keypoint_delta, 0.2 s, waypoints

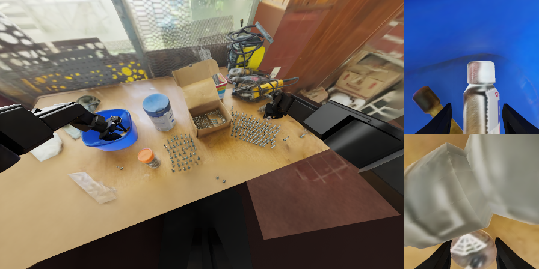R 418 555 448, 2 99 14, 98 0 -18, 41. L -421 535 308, 47 88 9, 18 0 -98, 47. Base. Camera 568, 1 87 50, 100 -1 0

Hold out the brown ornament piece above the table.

R498497499540501489459501504 L500500499497502492496503501 B500500500
